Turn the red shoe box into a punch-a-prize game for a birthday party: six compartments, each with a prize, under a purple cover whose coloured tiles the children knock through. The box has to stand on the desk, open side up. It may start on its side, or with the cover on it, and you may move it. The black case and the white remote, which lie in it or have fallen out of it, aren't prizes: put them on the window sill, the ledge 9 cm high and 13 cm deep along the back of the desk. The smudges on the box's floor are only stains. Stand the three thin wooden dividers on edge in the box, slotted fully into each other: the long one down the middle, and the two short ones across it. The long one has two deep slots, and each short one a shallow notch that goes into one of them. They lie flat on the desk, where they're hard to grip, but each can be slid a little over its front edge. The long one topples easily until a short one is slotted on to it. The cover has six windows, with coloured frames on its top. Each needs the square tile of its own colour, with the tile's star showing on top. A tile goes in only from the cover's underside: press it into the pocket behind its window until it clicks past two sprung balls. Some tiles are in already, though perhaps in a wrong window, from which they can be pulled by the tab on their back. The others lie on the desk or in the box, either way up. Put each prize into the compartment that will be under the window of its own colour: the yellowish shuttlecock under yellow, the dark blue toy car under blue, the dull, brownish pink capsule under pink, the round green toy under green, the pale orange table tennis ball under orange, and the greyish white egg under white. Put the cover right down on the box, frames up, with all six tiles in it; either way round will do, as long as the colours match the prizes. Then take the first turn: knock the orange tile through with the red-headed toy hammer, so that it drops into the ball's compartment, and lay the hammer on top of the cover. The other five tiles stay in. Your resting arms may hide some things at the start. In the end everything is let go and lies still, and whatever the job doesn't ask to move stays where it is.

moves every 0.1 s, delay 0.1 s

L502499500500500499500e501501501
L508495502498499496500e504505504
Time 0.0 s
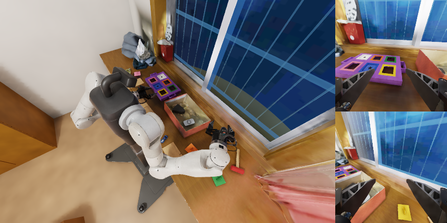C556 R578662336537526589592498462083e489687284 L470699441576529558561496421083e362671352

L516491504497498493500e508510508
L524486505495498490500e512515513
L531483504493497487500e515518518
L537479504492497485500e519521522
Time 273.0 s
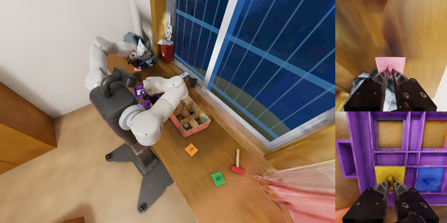C556 R471725421503600500478500598007e513622369 L420702531491593537403500477008e390606445

R501506501
R501507501
R501509500
R501508500
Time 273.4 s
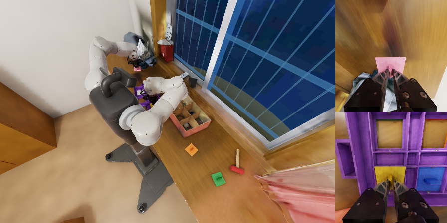C556 R471726421503600500478501598007e513622369 L420702531491593537403500477008e390606445

R501508500
R502507500e501508499
R502507500e501508499
R501506500
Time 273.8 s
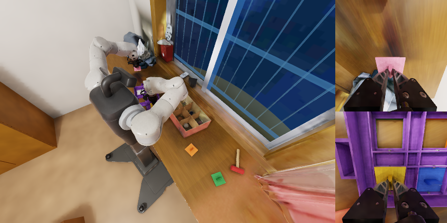C556 R471726421503600500478501598008e513623369 L420702531491593537403500477008e390606445

R501506500
R502505500
R502505500
R502505500
R501505500
R501505500
R502505500
R502505500
R502505500
R501502500501500499523
R501500500501500499523
R501494499500500499518
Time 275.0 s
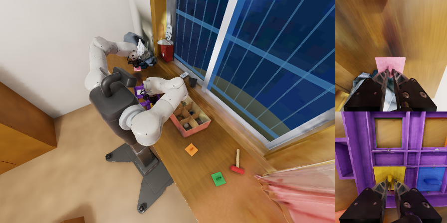C556 R471726421503600501478499598026e513623369 L420702531491593537403500477008e390606445

R501488498
R501485501
R501487500
R500487500
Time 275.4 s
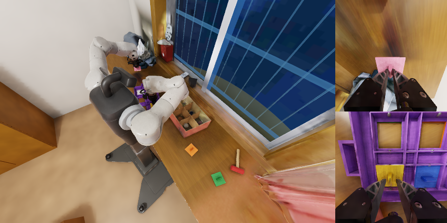C556 R471722421504600501478500598029e514621369 L420702531491593537403500477008e390606445

R500486500
R500485501
R501485500e505495497
R500484500e505495496
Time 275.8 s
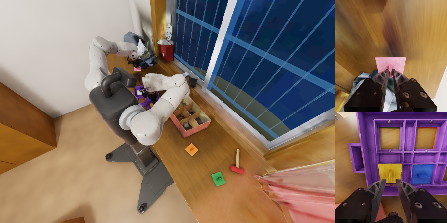C556 R472717421504600500479500598029e515617368 L420702531491593537403500477008e390606445

R500488501
R500494501
hold
hold
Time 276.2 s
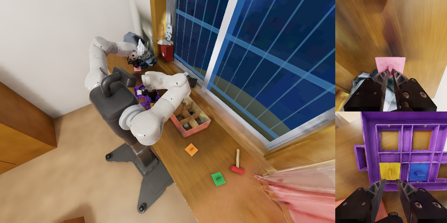C556 R471713421504600501479500598029e516616367 L420702531491593537403500477008e390606445

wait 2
R501506500499499506495
R500511499497499513495
R501510499498501509500
R500509500499501507500
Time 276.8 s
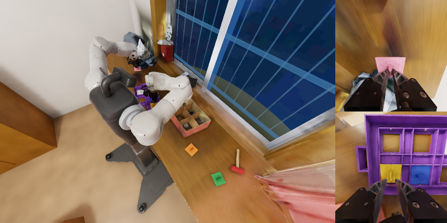C556 R472716420493600498478500597025e519620365 L420702531491593537403500477008e390606445

R498511499498500508500
R501513500498501508500
R500512500498500507500
R500508500499500505500
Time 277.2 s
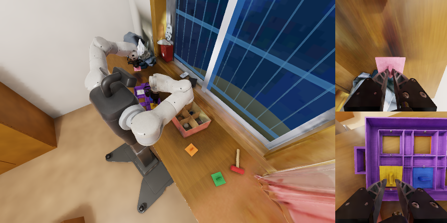C556 R471719420484599496477500597025e521623363 L420702531491593537403500477008e390606445

R500508500
R499508500
R499509499
R498508500
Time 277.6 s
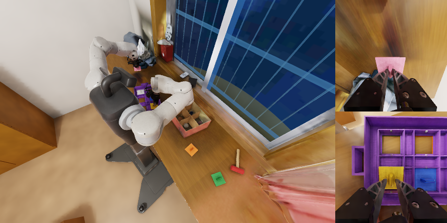C556 R471722420481598495477500597025e522626363 L420702531491593537403500477008e390606445

R499507500
R499506500
R500505500
R500504501500500500475
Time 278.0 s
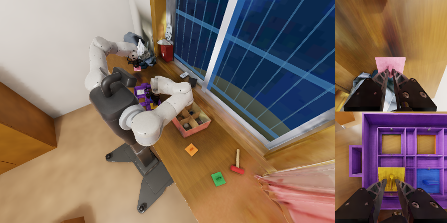C556 R470724420481598495477500597025e521627363 L420702531491593537403500477008e390606445

R500502501500500500475
R500502501500500500488
R500501500500500500494
R500501500500500500494
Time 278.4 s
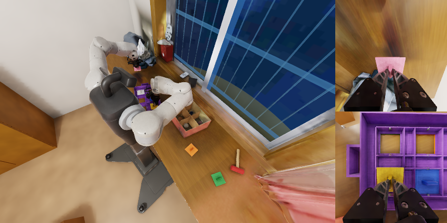C556 R470724420480598495477500597007e521627363 L420702531491593537403500477008e390606445

R500501500500500500494
R502501500
R503501501
R504501501
R503503501501500495494
R502505500502500491494
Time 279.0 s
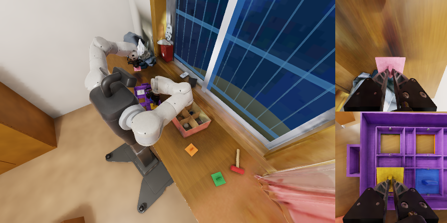C556 R471724420482598496478500597007e520627364 L420702531491593537403500477008e390606445

R501505499502500491493
R500506499502500493493
R500508499502499493493
R500509499502499493493
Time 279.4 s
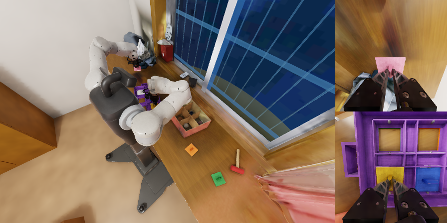C556 R471725420493600498478500598007e518625366 L420702531491593537403500477008e390606445

R500510499502499494493
R500511499501499495493
R500510499501499497493
R500508499
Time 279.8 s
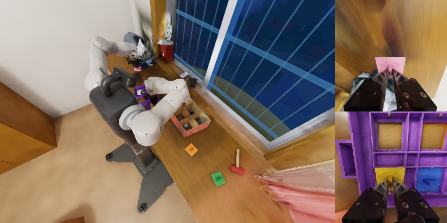C556 R471726420500600500478500597008e516625367 L420702531491593537403500477008e390606445

R500507499
R500506499
R500506499
R500506499
R500506499
R500506499
R500505499
R500505499
R500505499
R500505499
R500505499
R500503499
R500501499
R500497500
R500494500
R502495501
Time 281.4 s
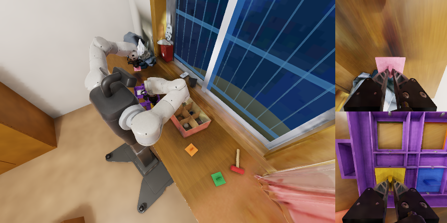C556 R471726420500600500477500597008e515625367 L420702531491593537403500477008e390606445

R503498501
R504499501
R504499501
R503500501
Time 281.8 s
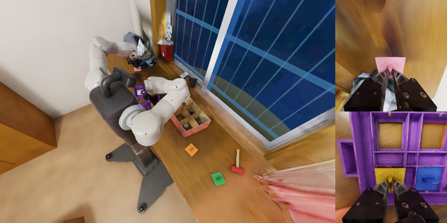C556 R472725420500600500477500597008e516624367 L420702531491593537403500477008e390606445

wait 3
R501502500
R501503499
R501505499
R501505500500500498493
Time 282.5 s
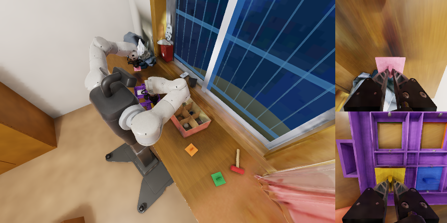C556 R472725420500600500477500597008e516624367 L420702531491593537403500477008e390606445

R501505500500500497493
R500504500501500497493
R500505500501500497493
R499505499501499496493
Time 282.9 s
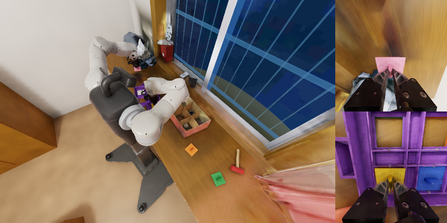C556 R473726421504600501478500598007e514624368 L420702531491593537403500477008e390606445

R500507499501499496493
R500507499501500497493
R501505499
R501504499
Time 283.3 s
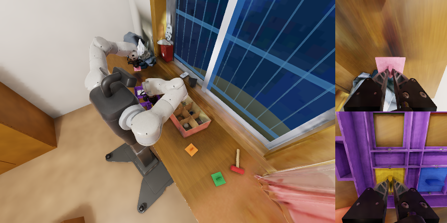C556 R473728421508600502478500597008e513625369 L420702531491593537403500477008e390606445

R501503500
R501503500
R501503499
R501503499
R501503500
R501503500
R501503499
R501503499
R501503500
R501503500
R501503499
R501501499500499499523
R501500500500499499523
R500493500500500500518
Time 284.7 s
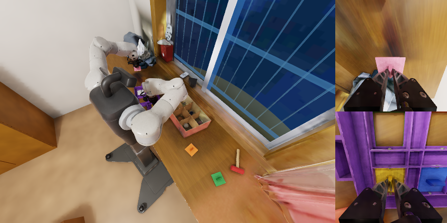C556 R473728421508600502477500597019e513624369 L420702531491593537403500477008e390606445

R499488499
R499484500
R499484500
R499484500
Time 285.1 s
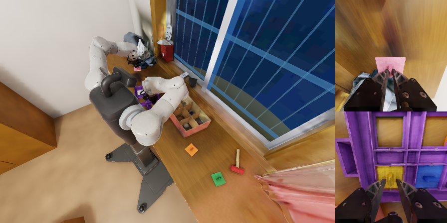C556 R473723421508600502478500597030e514622369 L420702531491593537403500477008e390606445

R499485499
R499485500
R499484500
R499484500
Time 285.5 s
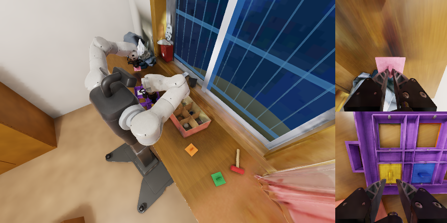C556 R473717421508600502478500597030e515618368 L420702531491593537403500477008e390606445

R499484500e504496497
R499491500e503500498
R497497500
R498501498
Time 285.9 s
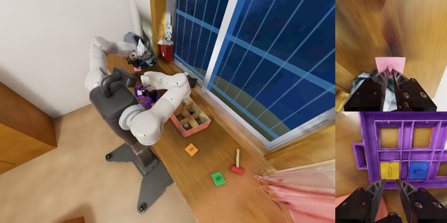C556 R473712421508600502478500598030e516616367 L420702531491593537403500477008e390606445

R498500499
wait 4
R502500491497499498500e498495501
R511500469491498494500e495482501
R528496442483498487500e491465500
R549488418475501480500e485451498
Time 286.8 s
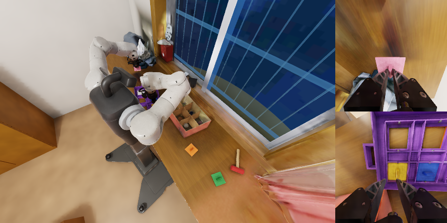C556 R477712408516598489477515596030e513608367 L420702531491593537403500477008e390606445

R567475403471506476500e479443495
R577460397470513473500e475441490
R573446398472519472500e472444486
R558441410478522475500e472452485
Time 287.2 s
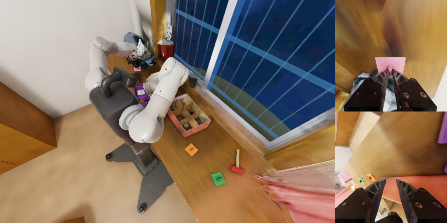C556 R503698366540574445506558581030e505589364 L420702531491593537403500477008e390606445

R539447430484520480500e476463485
R522465458491514487500e484478490
R509485483497506495500e492491496
R503496496
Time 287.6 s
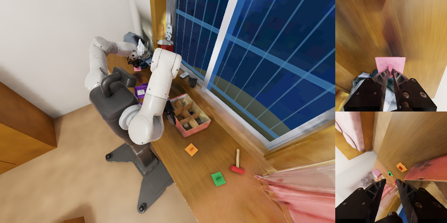C556 R513684347539557427532566568030e498578361 L420702531491593537403500477008e390606445

hold
hold
hold
R502500500501501500500e500500499
R506501500504507500500e505497496
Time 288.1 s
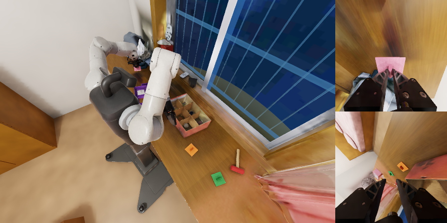C556 R514683347538557427533565568030e498577360 L420702531491593537403500477008e390606445

R512503501508514499500e513495490
R520504503512521498500e520492484
R526505503516528498500e524490478
R534505503519534497500e528489471
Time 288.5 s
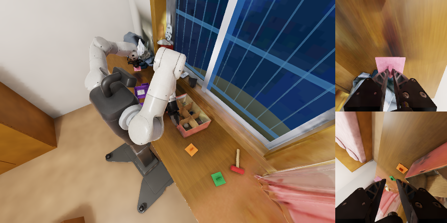C556 R519685347522566428549557566030e504575355 L420702531491593537403500477008e390606445

R543504503521538495500e531489465
R551505500523541493500e532490459
R559505494524545492500e532492454
R567505484523547490500e531495449
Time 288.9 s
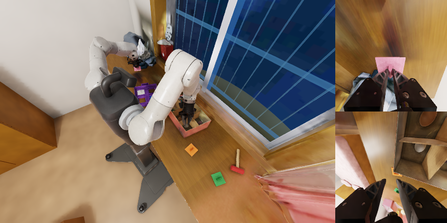C556 R538688347488588454587532537030e518571338 L420702531491593537403500477008e390606445

R573506472521549488500e529499446
R573508458518550488500e526503444
R571512443515550487500e523508443
R562516429511549488500e519511444
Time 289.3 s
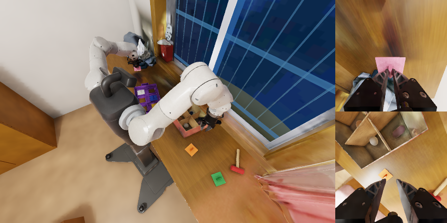C556 R564691335484598487598514483030e527571319 L420702531491593537403500477008e390606445

R549520417507548490500e515515446
R537524411504545492500e512518450
R522527410501540494500e509519455
R509528415498536495500e506519461
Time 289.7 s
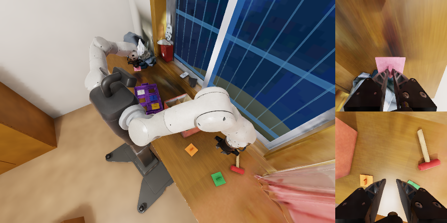C556 R583702299496600505563506422030e534578296 L420702531491593537403500477008e390606445

R498527424497531497500e504518467
R492523438497524499500e502516474
R492517454497517500500e501513481
R495510474498510500500e501508489
